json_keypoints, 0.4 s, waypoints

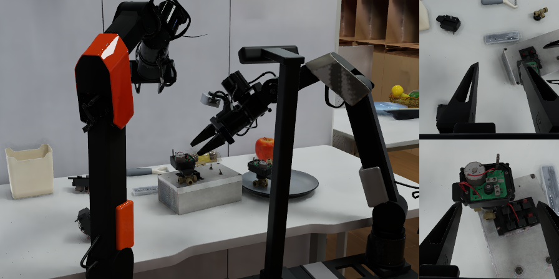R 278 48 163, 14 82 -56, 99 -16 2, 76. L 255 176 322, 75 -12 -65, -17 -99 -1, 43. Camera -902 494 528, 89 -36 -26, -38 -93 0
{"right": {"points": [261.7, -50.1, 230.0, 230.9, 55.2, 161.8, 325.7, 40.3, 163.4]}, "left": {"points": [164.8, 191.0, 400.2, 249.5, 145.0, 322.0, 260.2, 207.5, 322.5]}}

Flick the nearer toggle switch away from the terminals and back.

{"right": {"points": [244.9, -43.4, 244.5, 269.3, 50.5, 170.5, 309.1, 31.6, 172.8]}, "left": {"points": [165.0, 191.1, 400.2, 249.5, 144.6, 321.9, 260.4, 207.9, 322.4]}}
